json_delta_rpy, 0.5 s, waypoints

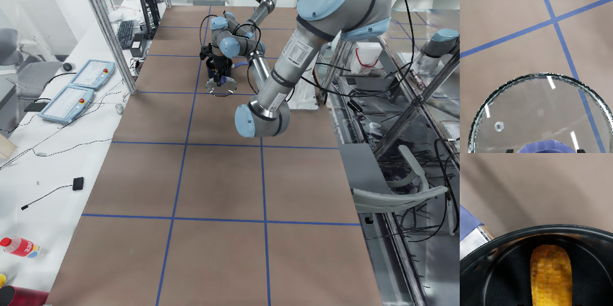R 460 -207 30, 0 0 -100, 68 74 0, 53. L 429 87 170, 0 0 -100, -35 -94 0, 63. Camera 353 1142 1000, 2 -57 -82, -100 -3 0

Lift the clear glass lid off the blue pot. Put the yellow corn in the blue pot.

{"right": {"position": {"x": 0.3, "y": -0.1, "z": 79.0}, "grip": 0.60}, "left": {"position": {"x": 0.2, "y": 0.0, "z": 0.0}, "grip": 0.25}}
